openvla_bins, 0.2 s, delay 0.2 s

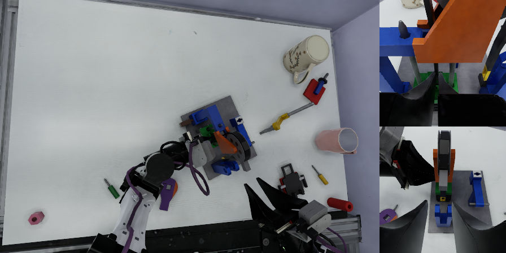R 150 136 508, -46 -86 23, 87 -40 28, 31. L 64 33 616, 90 -37 25, 39 92 -2, 3. Camera 700, 23 -12 -97

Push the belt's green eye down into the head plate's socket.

128 128 128 128 128 128 98 128 128 128 128 128 128 0
